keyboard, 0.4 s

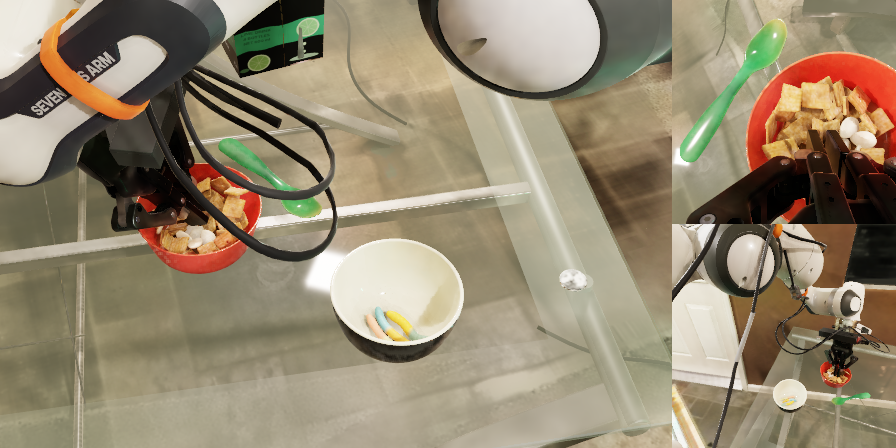R -134 685 639, 49 86 12, -19 24 -95, 10. Camera 721, 0 74 67, 100 0 0

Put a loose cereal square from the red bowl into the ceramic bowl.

-
